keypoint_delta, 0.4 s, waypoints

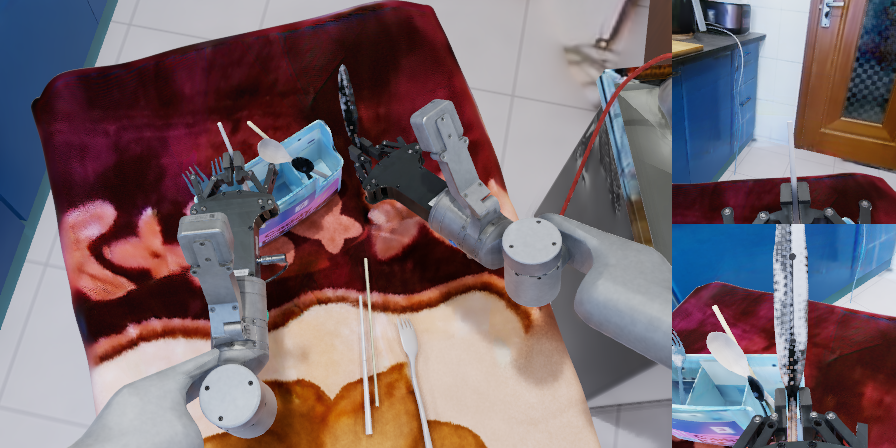R 33 924 434, -66 35 66, 73 9 68, 9. L -110 829 376, -8 3 100, 99 -15 8, 4. Camera 1097, 0 94 35, 100 0 0

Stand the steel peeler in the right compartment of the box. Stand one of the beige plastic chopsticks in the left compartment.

R471520529482471486463464479 L479552507492466499501465500
